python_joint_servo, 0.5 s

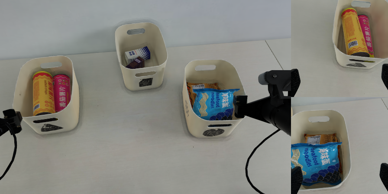R joints -8 46 -35 1 34 -2, 250 -332 248, 76 -11 -64, -13 -99 1, 104. L joints 5 51 -39 1 36 -2, 264 326 251, 70 7 -71, 17 -98 7, 103. Camera -37 -4 728, 57 -7 -82, -12 -99 0
right.servo_j([-0.136, 0.806, -0.609, 0.023, 0.598, -0.037])
right.gripper.move(0.104)
left.servo_j([0.082, 0.894, -0.680, 0.023, 0.632, -0.035])
left.gripper.move(0.103)

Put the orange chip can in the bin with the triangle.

right.gripper.move(0.105)
left.servo_j([0.107, 0.806, -0.619, 0.008, 0.615, -0.020])
left.gripper.move(0.104)
